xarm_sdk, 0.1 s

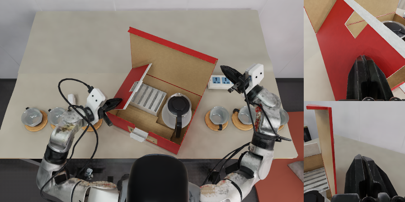R 407 -191 281, 73 68 -3, 68 -73 -1, 0. L 311 141 202, 62 -70 -36, -75 -66 0, 0. Camera -6 5 876, 43 4 -90, 6 -100 -1
right.set_servo_cartesian([406.9, -191.4, 281.2, -165.8, -88.1, 29.0])
right.set_gripper_position(0)
left.set_servo_cartesian([311.4, 141.5, 201.7, -179.9, -68.7, -48.4])
left.set_gripper_position(0)

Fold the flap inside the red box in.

right.set_servo_cartesian([407.0, -191.5, 280.9, -166.5, -88.1, 29.7])
left.set_servo_cartesian([308.9, 124.1, 168.2, -181.4, -62.5, -49.0])
